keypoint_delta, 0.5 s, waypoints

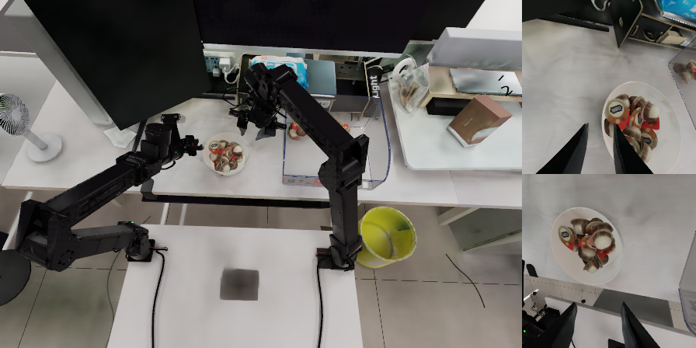R -18 713 498, -33 95 0, 94 32 -6, 41. L -205 769 510, 37 60 71, 93 -32 -21, 24. Camera 890, 2 89 46, 100 -2 0

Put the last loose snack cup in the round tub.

R500501500496498500504501500 L500499500506497498498500501
